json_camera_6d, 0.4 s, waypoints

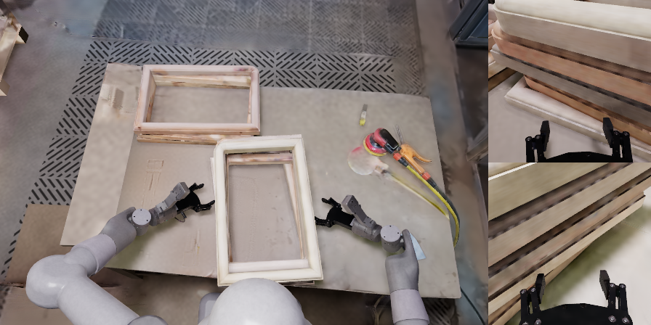R 273 168 1294, -75 -29 60, 57 -74 36, 71. L -139 117 1306, 76 -30 57, 56 75 -34, 69. Camera 1314, 0 -41 -91
{"right": {"position": [0.273, 0.168, 1.294], "rotation": [-0.338, -0.611, -0.716, 0.573, -0.737, 0.359], "gripper": 0.071}, "left": {"position": [-0.139, 0.117, 1.306], "rotation": [0.329, -0.582, -0.743, 0.561, 0.754, -0.342], "gripper": 0.069}}

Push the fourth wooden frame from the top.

{"right": {"position": [0.277, 0.076, 1.345], "rotation": [-0.341, -0.637, -0.691, 0.654, -0.689, 0.312], "gripper": 0.071}, "left": {"position": [-0.132, 0.231, 1.273], "rotation": [0.312, -0.517, -0.797, 0.409, 0.830, -0.379], "gripper": 0.071}}
